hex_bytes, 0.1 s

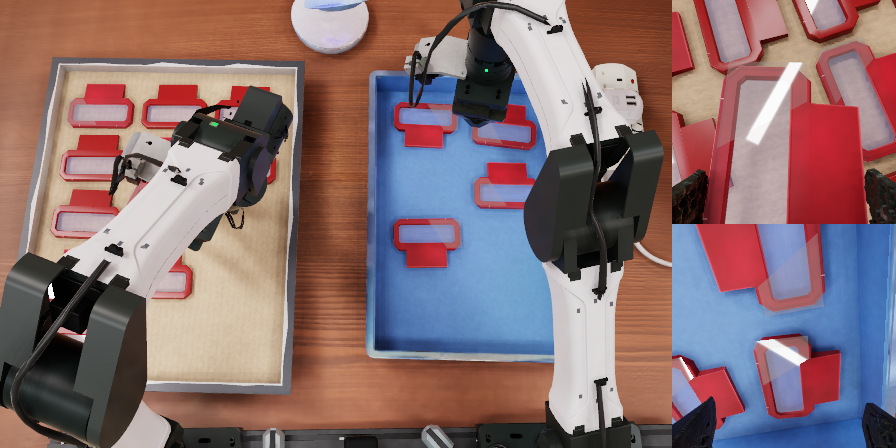R 193 796 431, 11 99 1, 24 -4 97, 68. L -209 779 277, -55 82 17, 36 6 93, 70. Camera 888, -1 95 30, 100 1 0

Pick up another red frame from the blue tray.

80480A84E7F48047FD42A7FF80381B86480E77F66A
